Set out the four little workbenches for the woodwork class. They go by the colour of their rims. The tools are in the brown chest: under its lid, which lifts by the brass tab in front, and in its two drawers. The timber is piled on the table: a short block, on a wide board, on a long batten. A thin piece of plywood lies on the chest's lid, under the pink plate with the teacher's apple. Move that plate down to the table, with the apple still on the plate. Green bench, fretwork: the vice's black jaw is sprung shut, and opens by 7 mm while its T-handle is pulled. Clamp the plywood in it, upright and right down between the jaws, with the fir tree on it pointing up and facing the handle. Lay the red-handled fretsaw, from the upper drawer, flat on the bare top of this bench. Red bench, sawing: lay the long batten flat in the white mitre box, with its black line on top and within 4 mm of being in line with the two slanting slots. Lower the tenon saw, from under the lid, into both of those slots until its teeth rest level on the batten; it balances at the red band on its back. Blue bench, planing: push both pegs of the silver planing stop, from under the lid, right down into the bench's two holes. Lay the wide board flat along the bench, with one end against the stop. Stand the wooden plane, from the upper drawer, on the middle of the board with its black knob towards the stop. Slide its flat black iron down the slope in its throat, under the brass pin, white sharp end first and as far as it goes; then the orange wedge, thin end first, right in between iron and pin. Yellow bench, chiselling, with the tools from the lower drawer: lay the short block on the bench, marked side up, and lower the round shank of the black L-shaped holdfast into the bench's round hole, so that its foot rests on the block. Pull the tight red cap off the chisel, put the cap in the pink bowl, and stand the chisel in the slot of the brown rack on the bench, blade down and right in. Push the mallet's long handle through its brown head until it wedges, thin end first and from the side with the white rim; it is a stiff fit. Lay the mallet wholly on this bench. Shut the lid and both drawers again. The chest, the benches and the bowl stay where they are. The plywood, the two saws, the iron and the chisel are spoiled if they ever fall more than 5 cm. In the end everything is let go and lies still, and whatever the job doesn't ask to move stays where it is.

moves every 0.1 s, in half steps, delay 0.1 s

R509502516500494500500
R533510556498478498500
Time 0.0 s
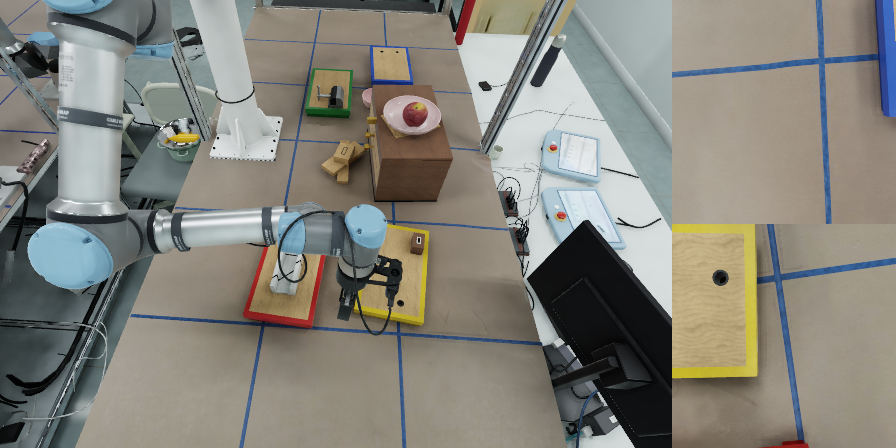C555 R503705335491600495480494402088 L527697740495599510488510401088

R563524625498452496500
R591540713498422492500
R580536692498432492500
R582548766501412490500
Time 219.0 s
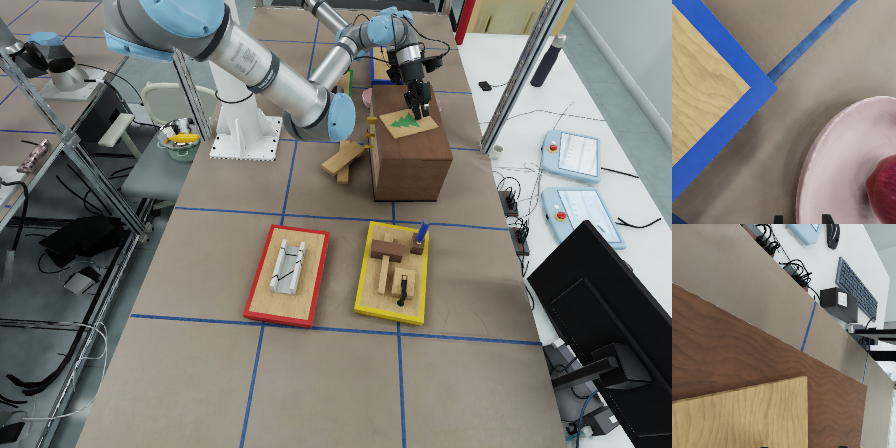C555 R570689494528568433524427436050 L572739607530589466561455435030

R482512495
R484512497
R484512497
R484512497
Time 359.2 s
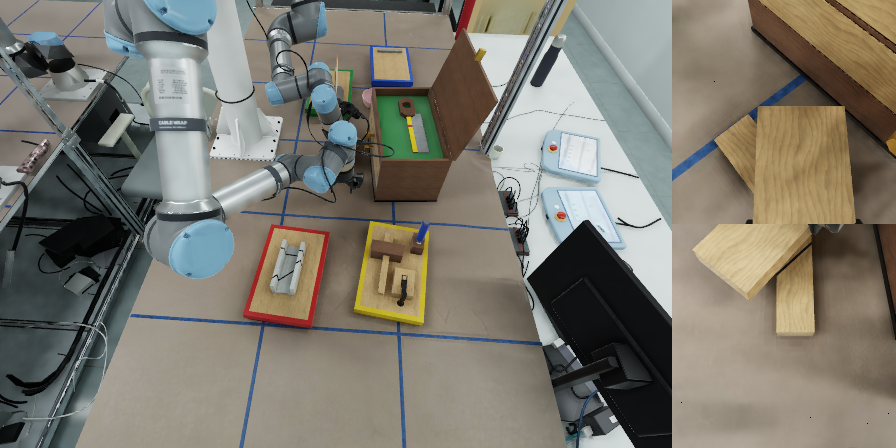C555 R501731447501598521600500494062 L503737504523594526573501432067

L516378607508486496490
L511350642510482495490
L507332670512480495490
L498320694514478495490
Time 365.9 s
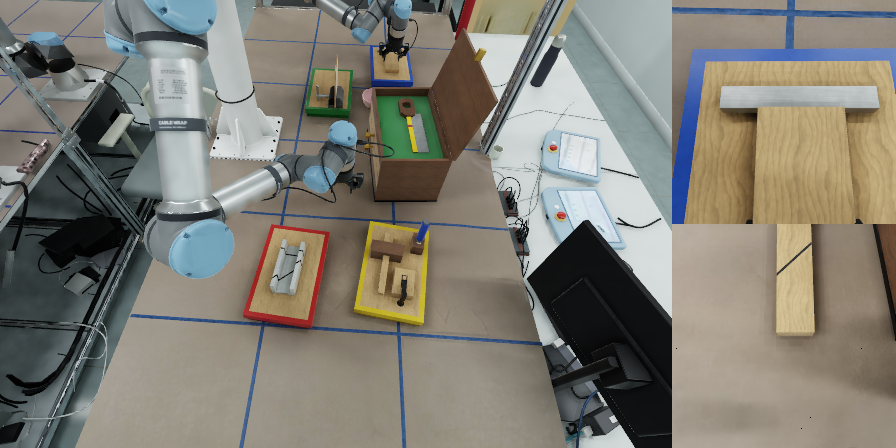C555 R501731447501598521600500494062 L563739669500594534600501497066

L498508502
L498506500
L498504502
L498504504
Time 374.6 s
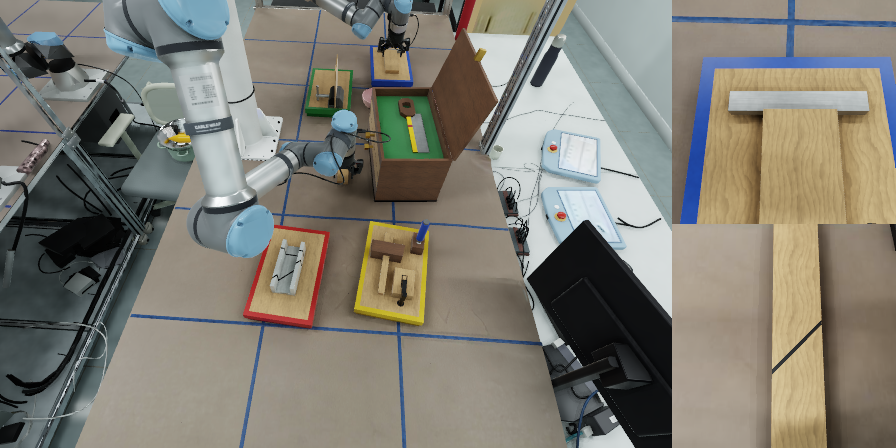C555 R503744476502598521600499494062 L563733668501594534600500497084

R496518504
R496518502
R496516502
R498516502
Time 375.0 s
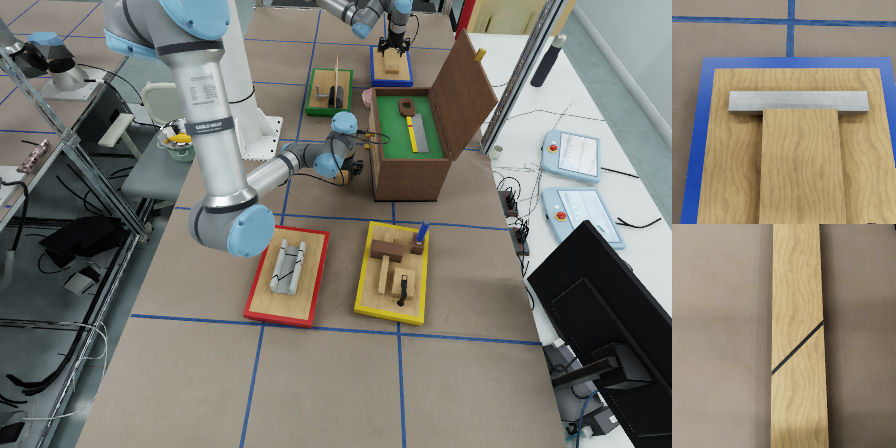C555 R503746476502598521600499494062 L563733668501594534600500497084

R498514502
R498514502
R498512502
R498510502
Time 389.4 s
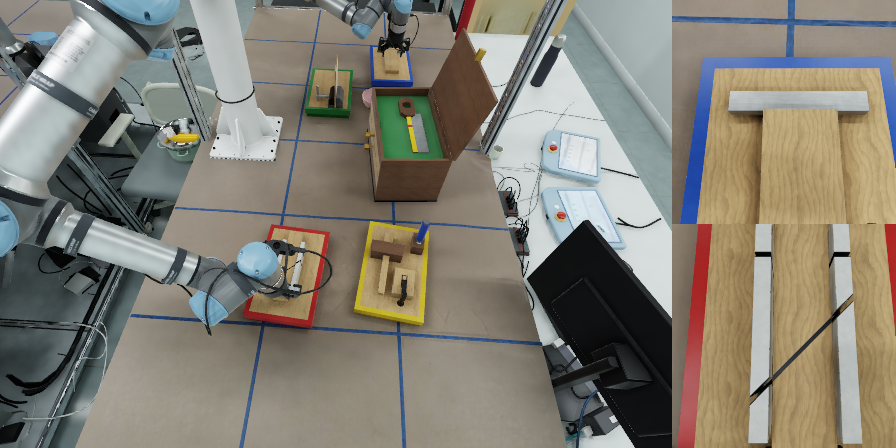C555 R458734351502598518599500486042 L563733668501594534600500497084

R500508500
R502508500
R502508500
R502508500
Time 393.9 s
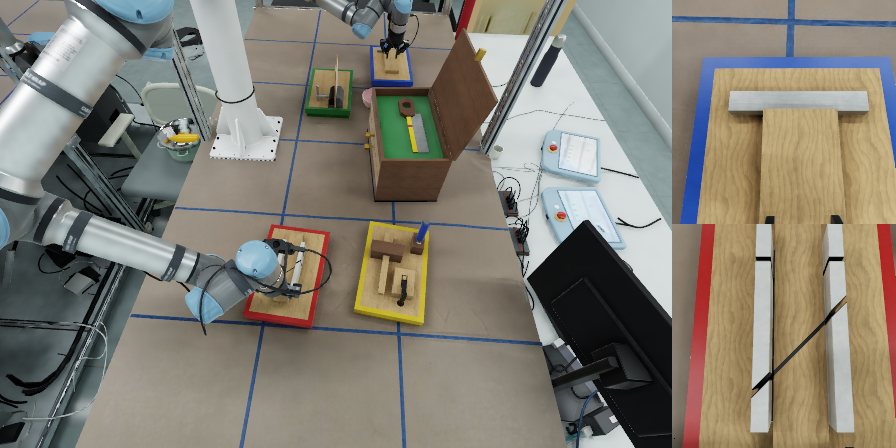C555 R458730350502598518599500486058 L563733668501594534600500497041

R498490498
R500492498
R500492498
R500492498
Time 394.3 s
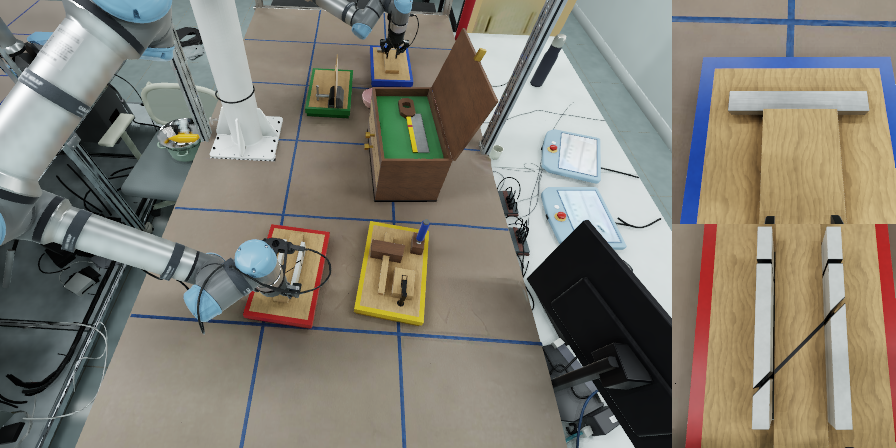C555 R458729350502598518599500486058 L563733668501594534600500497041

R498492498
R498490498
R498490498
R498490498
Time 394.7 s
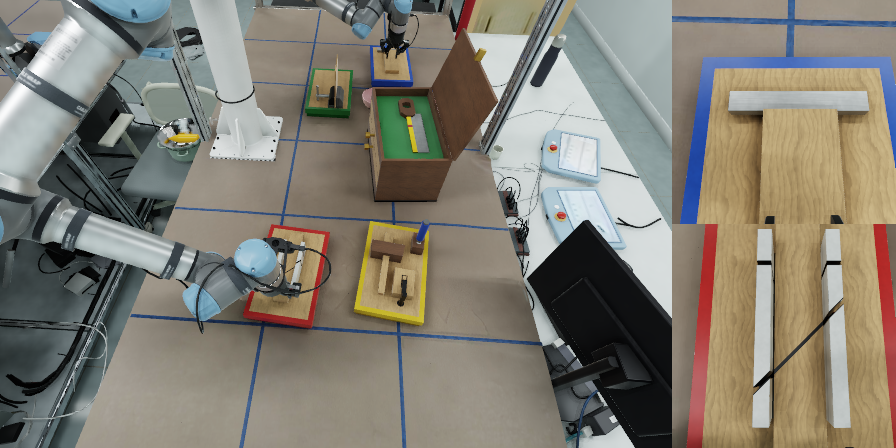C555 R458729350502598518599500486058 L563733668501594534600500497041

R498490498
R500490498
R500492498
R500494498
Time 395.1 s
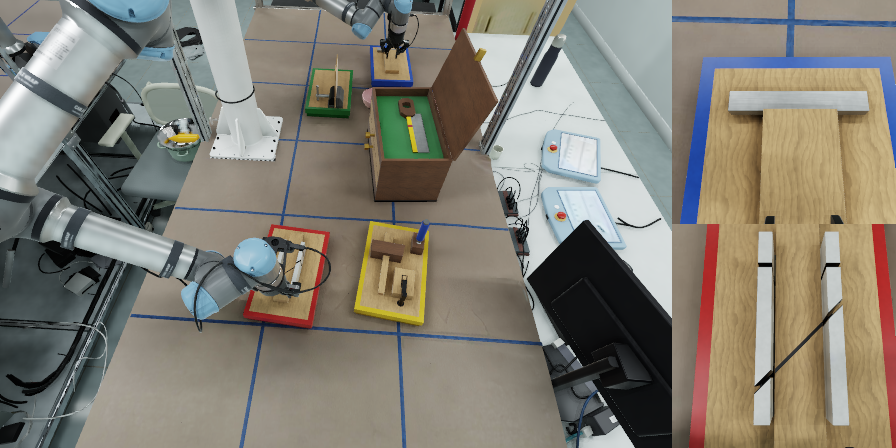C555 R458727349502598518599500486058 L563733668501594534600500497041

R498496498
R498498498500500500472
R498498498500500500472
R500500498500500500472
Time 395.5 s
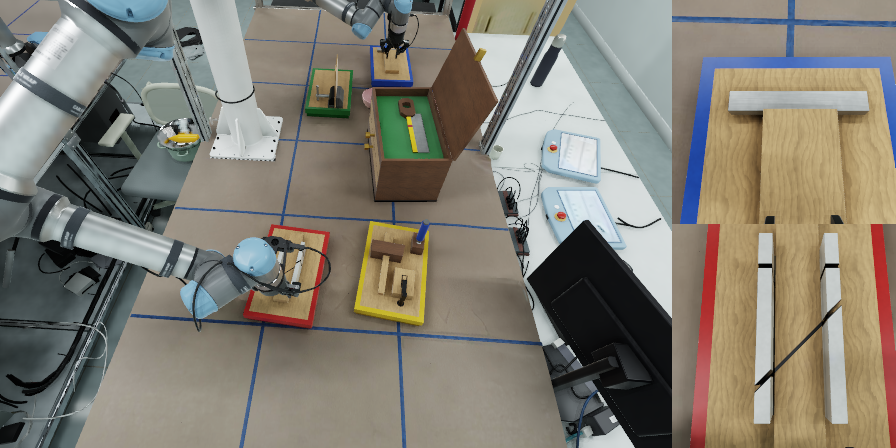C555 R458727349502598518599500486058 L563733668501594534600500497041

R500500500
R500500500500500500486
hold
hold
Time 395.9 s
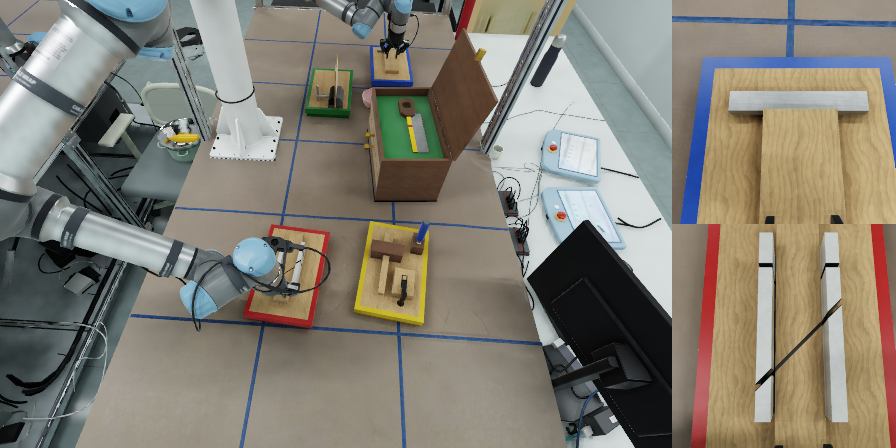C555 R458727349502598518599500486030 L563733668501594534600500497041

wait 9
L503494482500504502500
L513474437498516506500
L521446371497532512500
L525410298495552518500
L522376236493568524500
L514394279495558520500
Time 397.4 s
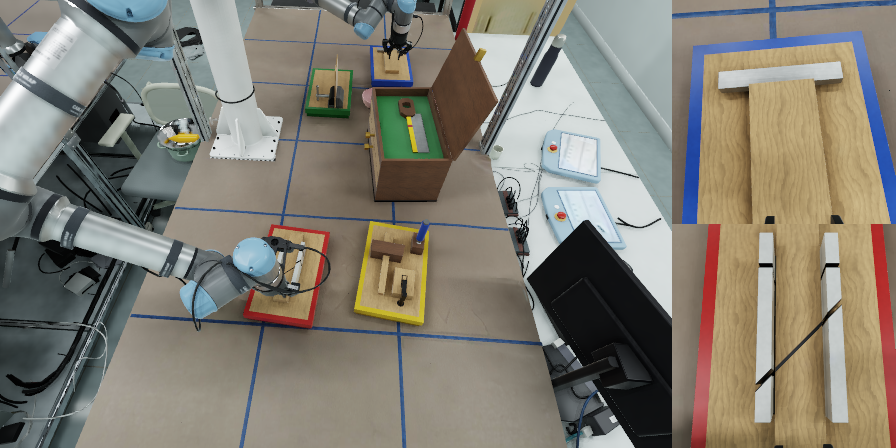C555 R458727349502598518599500486030 L565728655500594533599505486041

L503372257493564524500
L497404324495548518500
L488384302493554520500
L477372295493558520500
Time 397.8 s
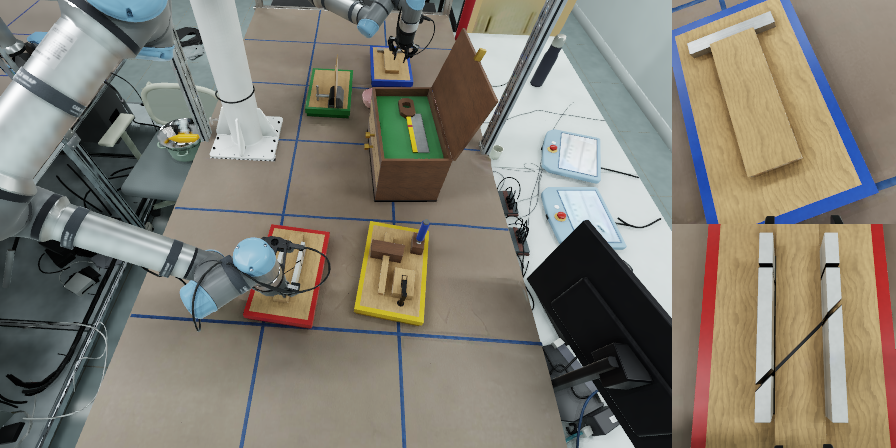C555 R458727349502598518599500486030 L566714628499595531591513462041

L469368297493558520500
L469386329495550516500
L476418381497536512500
L482450427496522506500
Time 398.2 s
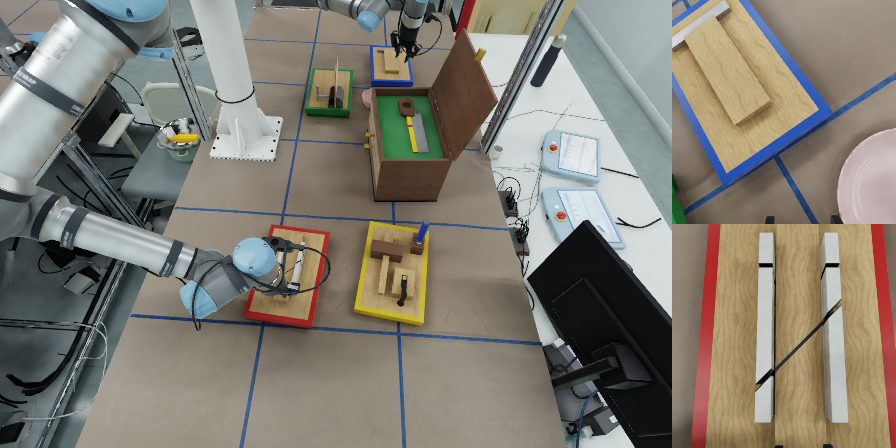C555 R458727349502598518599500486030 L564700605498596529579519442041

L490472460498512504500
L495486478
L497494488
L498496492
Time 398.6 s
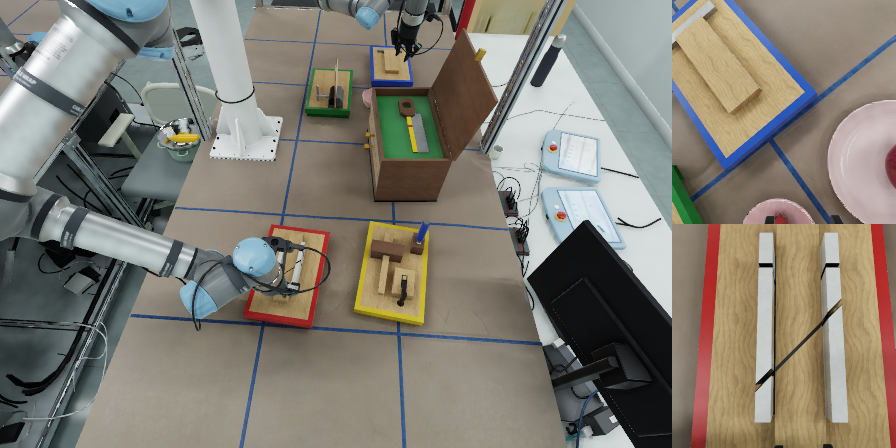C555 R458727349502598518599500486030 L562695599498596528575520436041

L498498496
hold
hold
L501502484498506500500
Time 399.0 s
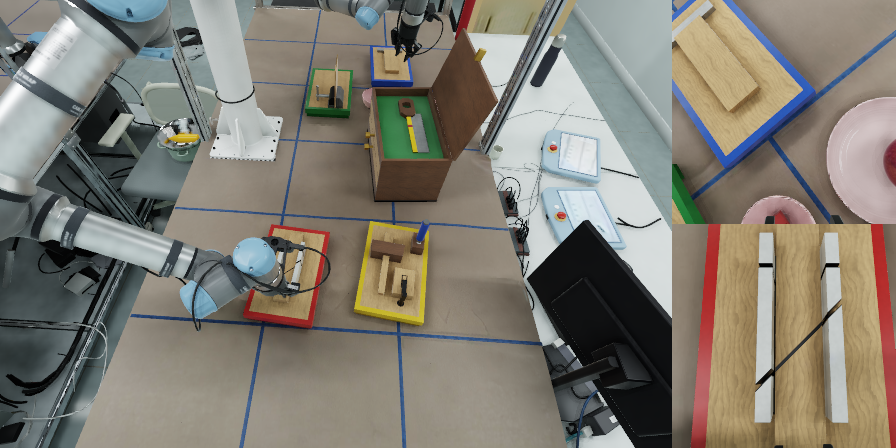C555 R458727349502598518599500486030 L562695598498596528574520436041

L501502440492522504500
L499502374484546509500
L494502306477574513500
L483496247471596516500
L483496289475580511500
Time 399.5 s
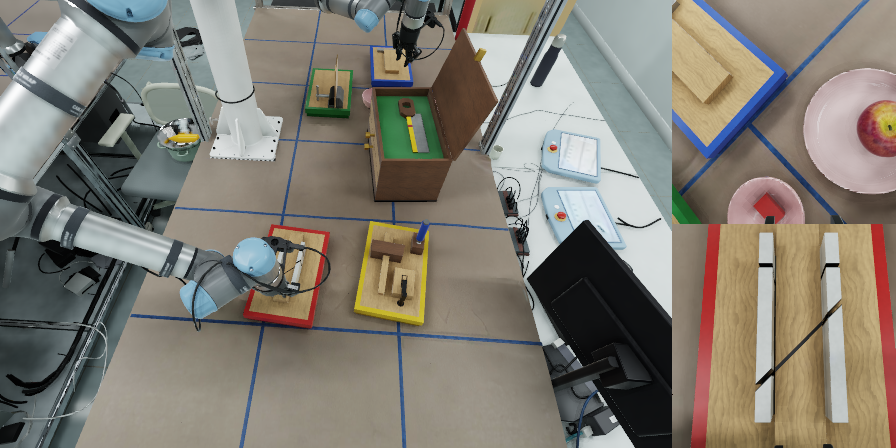C555 R458727349502598518599500486030 L562695585499597523562518423041

L470490269473588511500
L462484270472588509500
L456480274474586509500
L460480310478572507500
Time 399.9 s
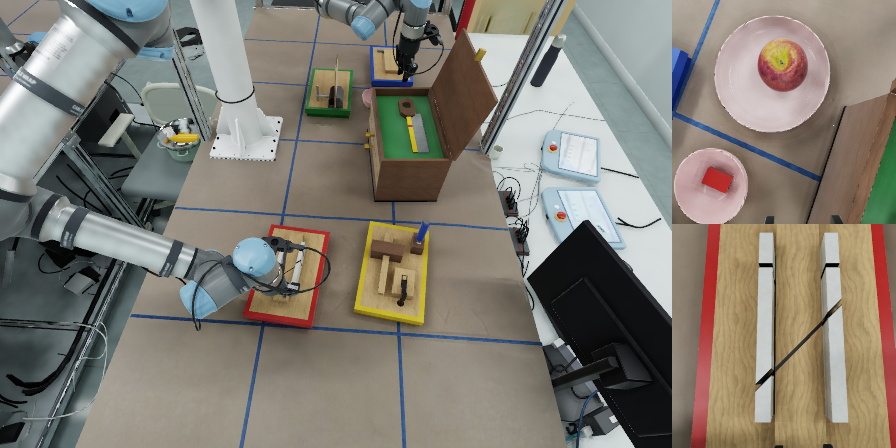C555 R458727349502598518599500486030 L559694557500599511528511405041

L469486367484550505500
L480492421490530503500
L490496460494516502500
L497500482498508500500
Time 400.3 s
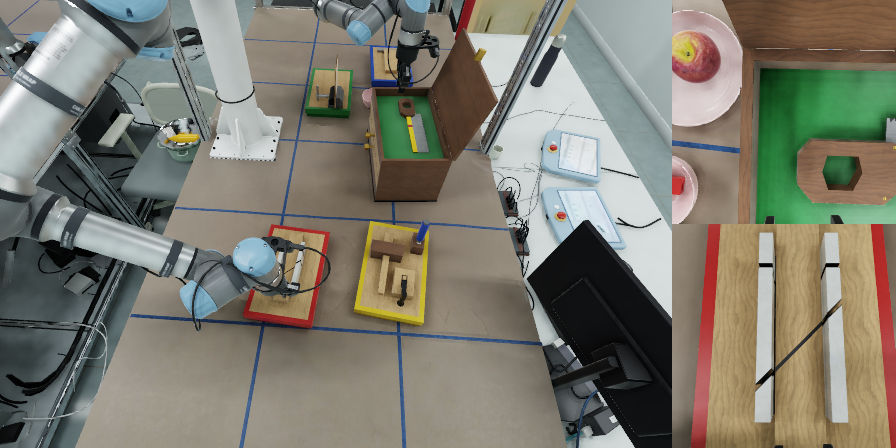C555 R458727349502598518599500486030 L554692538500600504504504400041

L500500492
hold
hold
hold
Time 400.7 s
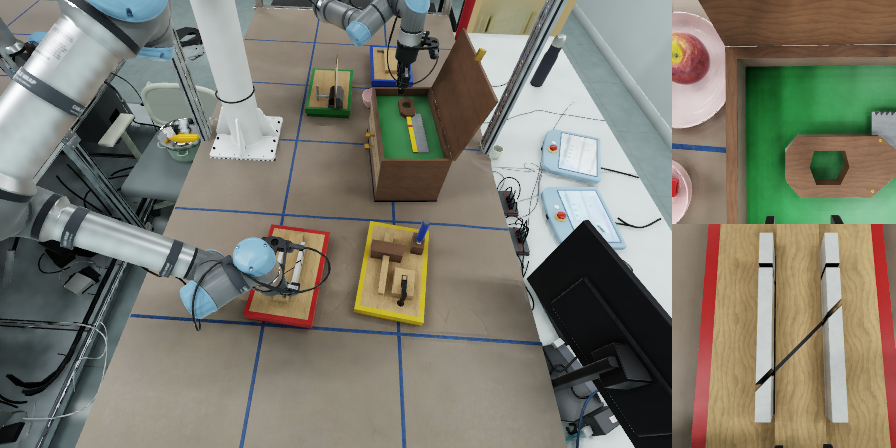C555 R458727349502598518599500486030 L554692537500600503501503400041

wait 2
L508506502
L516512501
L526518501
L532520500
L532516500
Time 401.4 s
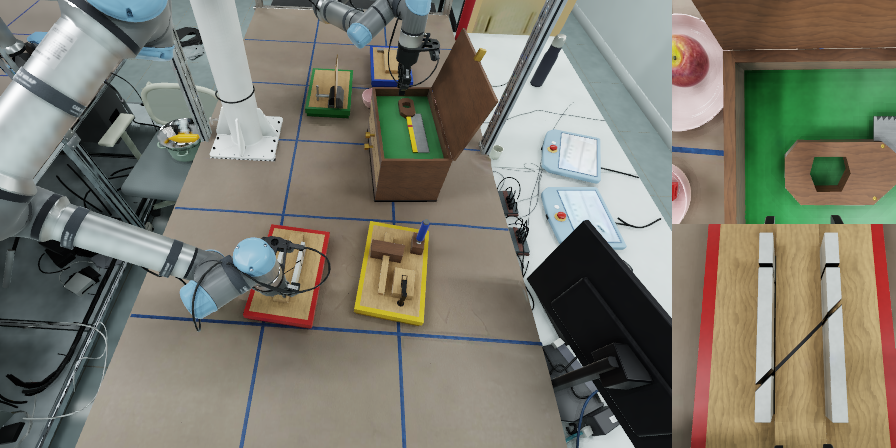C555 R458727349502598518599500486030 L555693536500600503501503400041

L532516502
L530516502500498500500
L528516503
L522518503
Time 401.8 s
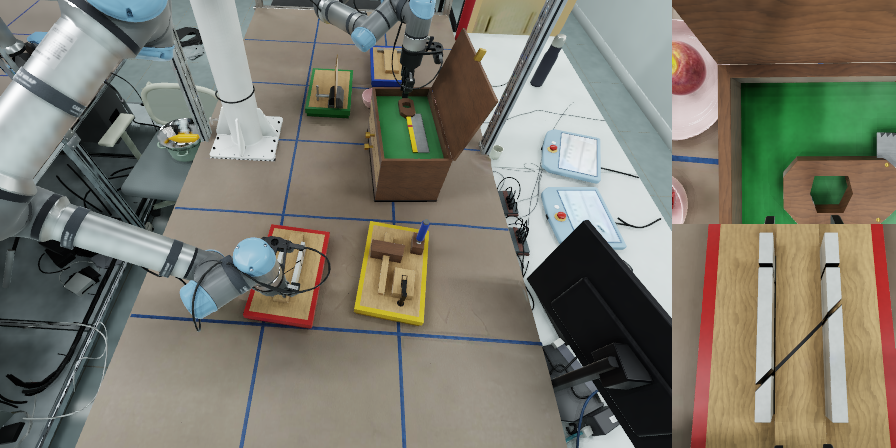C555 R458727349502598518599500486030 L559696536500600503501503400041

L516520501
L512520501
L510520501
L506516502
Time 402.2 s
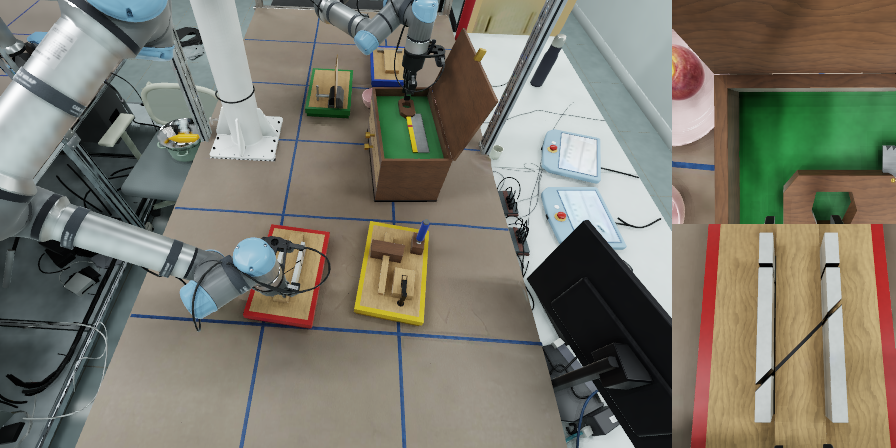C555 R458727349502598518599500486030 L561698536500600503502503400041

L504516502
L502516500
L500516502
L500518502
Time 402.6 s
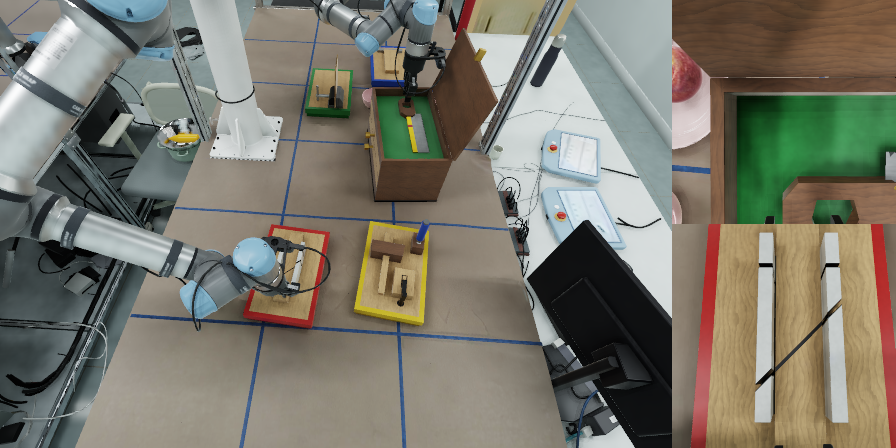C555 R458727349502598518599500486030 L562700536500600503502503400041

L500516502
L498518504
L498516504
L498516504
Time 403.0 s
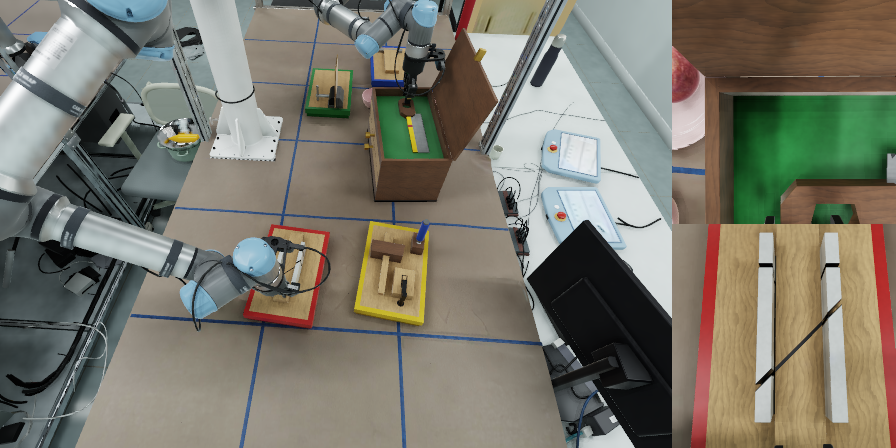C555 R458727349502598518599500486030 L562701536500600503502503400041

L500512504
L500512504
L500512504
L500512506
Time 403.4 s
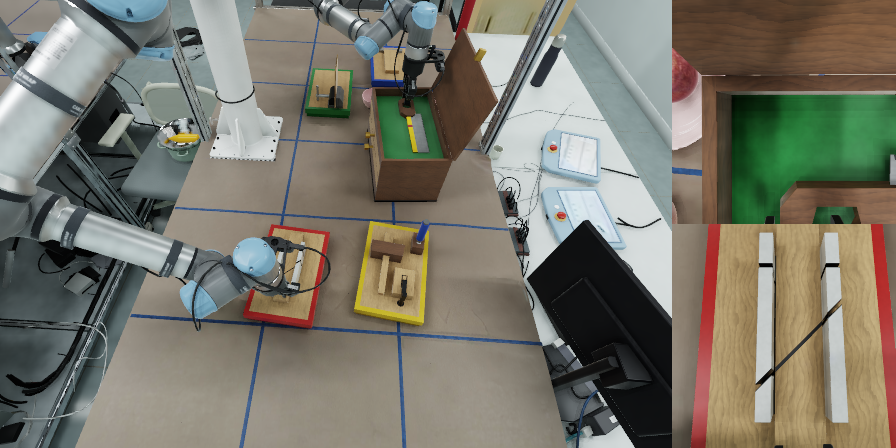C555 R458727349502598518599500486030 L562702536500600503502503400041

L498512506
L498512506
L498512504
L500512504
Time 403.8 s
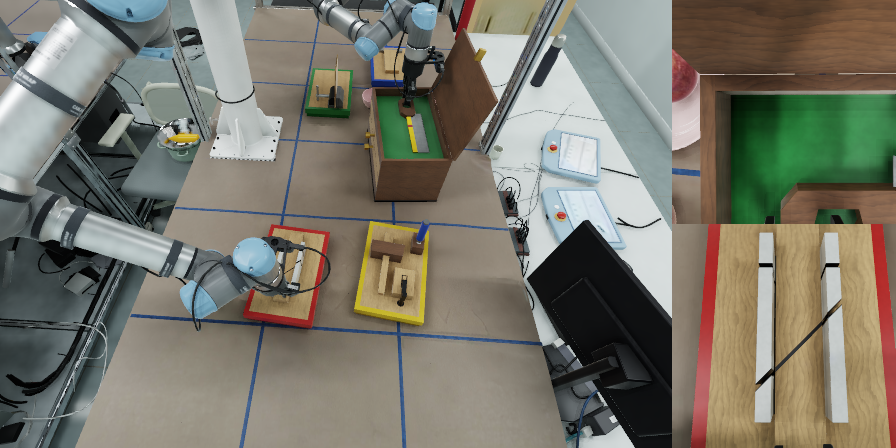C555 R458727349502598518599500486030 L562703536500600503502503400041

L500512504
L500512504
L500512504
L498510504
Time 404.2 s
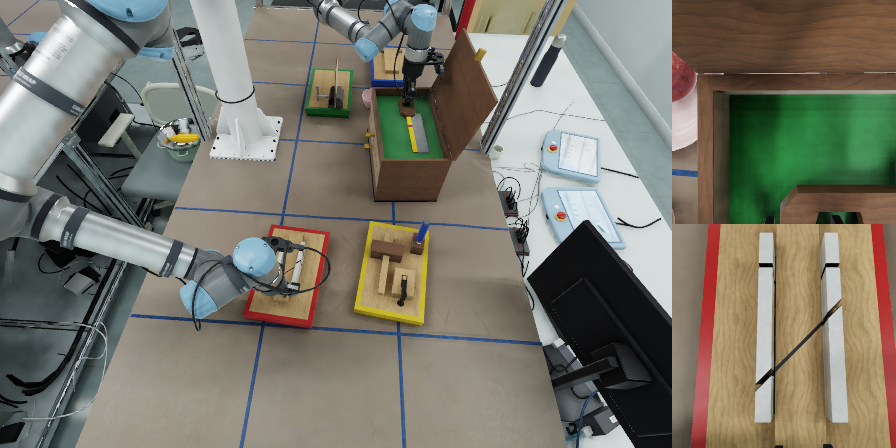C555 R458727349502598518599500486030 L562704536500600503502503400041

L498508504
L498506504
L500504504
L500504504
L500504504
L500502504
hold
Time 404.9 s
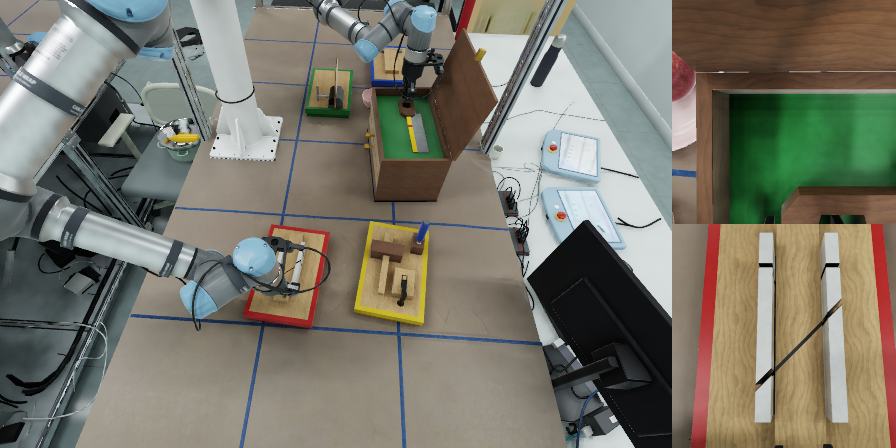C555 R458727349502598518599500486030 L562705536500600503502503400041

hold
hold
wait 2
L500498500500500500460
L500498500500500500460
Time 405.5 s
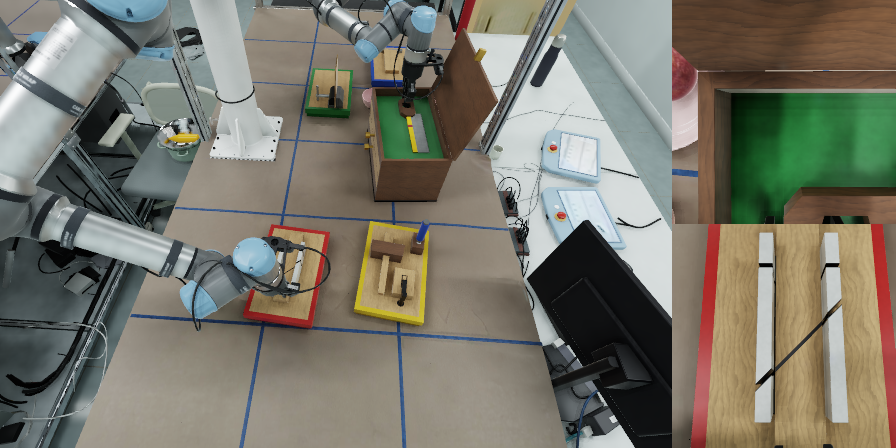C555 R458727349502598518599500486030 L562706537500600503502503400041

L500498498500500500460
hold
L500498498500500500473
L500500498500500500473
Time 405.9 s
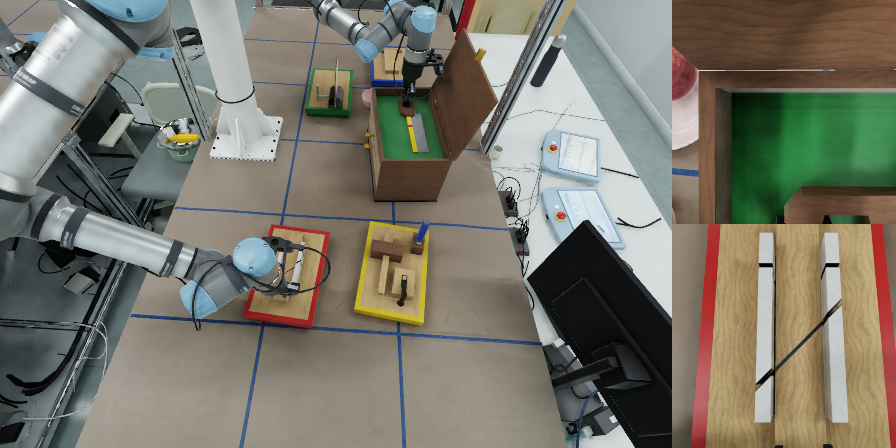C555 R458727349502598518599500486030 L561706537500600503502503400026

L500500498500500500473
L500500498
L500500500
L500500500
hold
L500490500
L498478500
L496466500
L496456500
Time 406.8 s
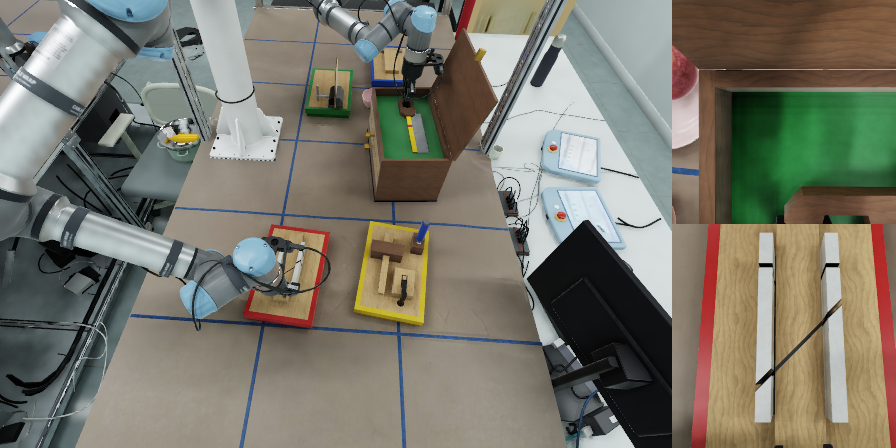C555 R458727349502598518599500486030 L561705537499600504502504400026

L498458500
L498456500
L498454500
L498458500
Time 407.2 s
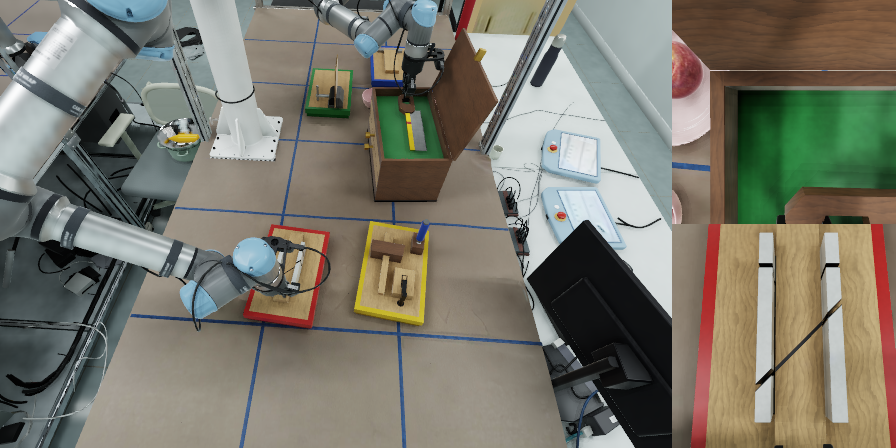C555 R458727349502598518599500486030 L561700537499600504502504400026

L496458500
L496456500
L498466500
L498474500
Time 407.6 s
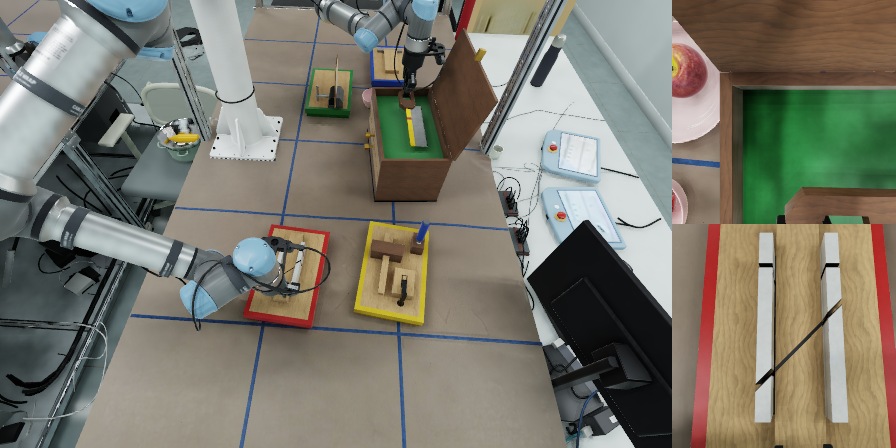C555 R458727349502598518599500486030 L560696537499600504502504400026

L500484500
L500490500
L502492500
L502494500
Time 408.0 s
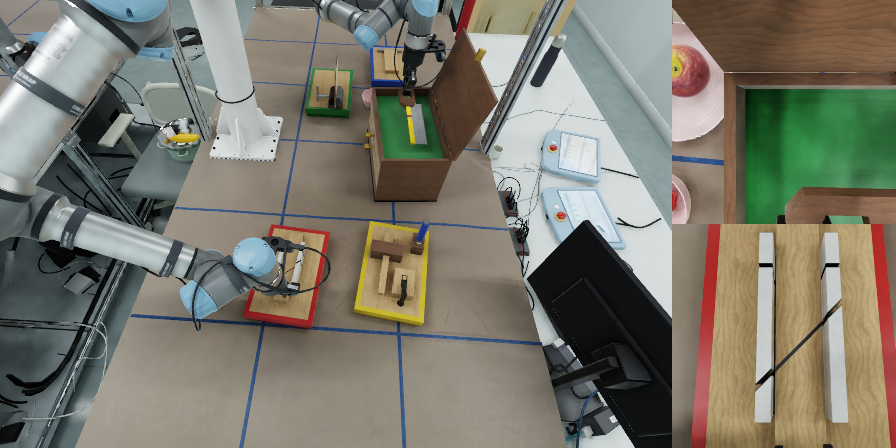C555 R458727349502598518599500486030 L560694537499600504502504400026

L502496500
hold
hold
hold
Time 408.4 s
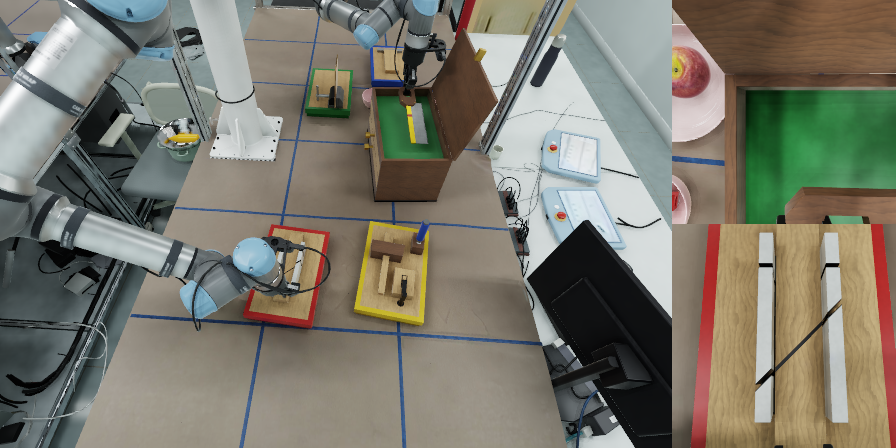C555 R458727349502598518599500486030 L560693537500600503502503400026

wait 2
L488496505498498502490
L455486520497492510490
L408468541493484522490
L357450568492474534490
L312430588488466545490
L283412600487462551490
